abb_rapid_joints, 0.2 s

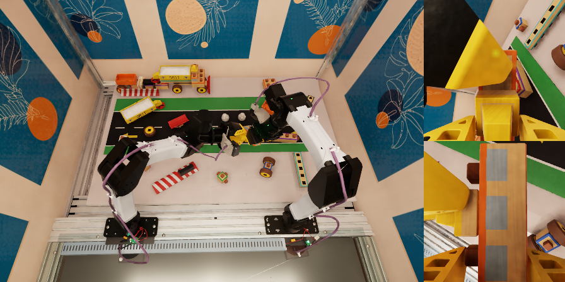R joints 16 88 85 -78 -21 -4, 268 -169 191, 3 37 -93, 36 -87 -34, 42. L joints -45 105 64 23 36 76, 295 -122 182, 14 -96 -26, -46 17 -87, 31. Camera -166 -1 943, 50 -1 -87, -1 -100 0
T_ROB_R: MoveAbsJ [16.0,88.5,85.2,-78.1,-20.6,-3.6], vmax, fine, tool0;
T_ROB_R: g_MoveTo 42.4;
T_ROB_L: MoveAbsJ [-45.0,105.3,64.0,22.9,35.6,75.8], vmax, fine, tool0;
T_ROB_L: g_MoveTo 30.7;

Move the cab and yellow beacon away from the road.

T_ROB_R: MoveAbsJ [16.0,88.4,85.0,-78.1,-22.7,-3.8], vmax, fine, tool0;
T_ROB_R: g_MoveTo 0.0;
T_ROB_L: MoveAbsJ [-45.1,104.5,62.5,24.2,34.9,75.1], vmax, fine, tool0;
T_ROB_L: g_MoveTo 0.0;
